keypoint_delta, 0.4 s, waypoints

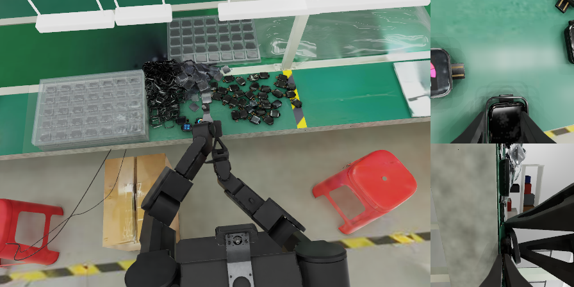R -10 1162 497, -17 0 99, 1 -100 0, 2. L -20 1143 538, 24 86 44, 96 -27 1, 29. Camera 1165, -1 92 38, 100 2 0

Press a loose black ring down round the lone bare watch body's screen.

R500500500500495500500504500 L497492500493502499502499499
